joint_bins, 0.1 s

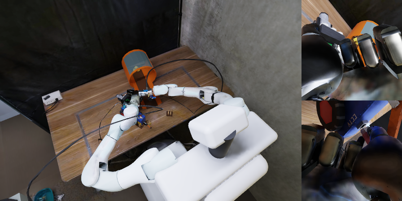R joints -10 -29 -71 -66 14 24 10, 542 133 142, -37 89 -28, -93 -38 1, 13, tips 38 -145 240, 39 -166 239, 32 -137 143, 51 -142 133, 63 -143 118. L joints 29 64 35 -141 95 -39 -34, 548 141 257, 84 39 -38, 41 -91 -1, 52, tips -47 136 237, -47 199 237, -17 148 143, 1 156 132, 19 160 122. Camera -127 333 1249, 48 -28 -83, -50 -86 0

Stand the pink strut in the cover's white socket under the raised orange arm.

128 128 128 128 128 128 128 0 128 128 128 128 128 128 128 128 128 128 128 128 128 128 128 128 128 128 128 128 128 128 20 128 128 128 128 128 128 128 128 128 128 128 128 128 128 128
